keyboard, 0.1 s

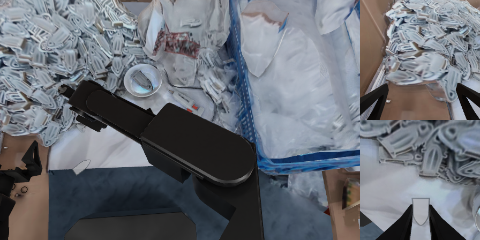R -178 622 185, -3 100 8, 46 -5 88, 23. L -409 614 94, -6 35 94, 100 1 6, 99. Camera 685, 5 96 27, 100 -5 0

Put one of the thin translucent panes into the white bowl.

R> d16 r1 w22 i1 e3 x3
